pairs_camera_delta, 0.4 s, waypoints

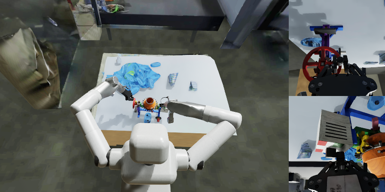R 152 65 1196, -12 3 99, -97 19 -12, 0. L -102 22 1260, 50 50 71, 14 -85 51, 13. Camera 1243, 1 -51 -86

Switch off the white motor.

R: position x=+12 y=+1 z=-1 rotation rx=+0.0 ry=+0.1 rz=+0.0 | L: position x=+0 y=+0 z=+0 grip=-11
